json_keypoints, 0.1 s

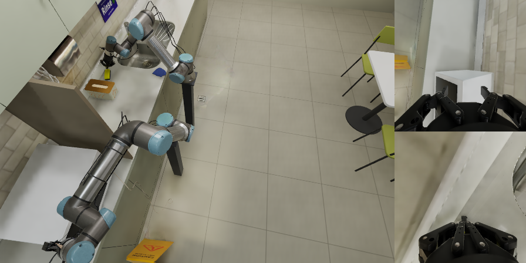R 753 -248 21, 43 19 -88, -72 -52 -46, 0. L 222 1077 318, 69 7 -72, 71 9 69, 88. Camera -353 928 1293, 10 -47 -87, -98 -21 0
{"right": {"points": [702.1, -271.3, 127.4, 760.7, -242.9, 26.1, 746.2, -253.4, 16.7]}, "left": {"points": [139.4, 1068.4, 404.3, 260.7, 1081.9, 355.2, 183.8, 1072.1, 280.5]}}

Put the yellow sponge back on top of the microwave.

{"right": {"points": [701.1, -261.8, 129.7, 757.7, -232.0, 27.7, 743.4, -243.2, 18.5]}, "left": {"points": [139.3, 1068.2, 404.4, 260.6, 1081.7, 355.3, 183.8, 1072.1, 280.7]}}
